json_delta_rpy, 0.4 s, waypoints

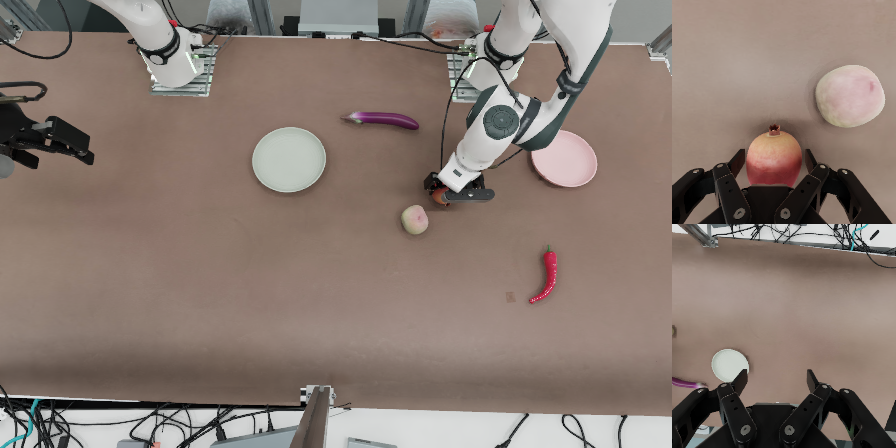R 571 -427 442, -5 2 -100, 7 -100 -2, 89. L 429 343 32, 1 -1 -100, 3 -100 1, 89. Camera 838 25 932, -32 0 -95, -2 100 0

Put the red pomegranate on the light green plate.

{"left": {"position": {"x": -0.2, "y": -0.1, "z": -1.1}, "rotation": {"roll": 0.2, "pitch": 0.4, "yaw": 0.0}}}
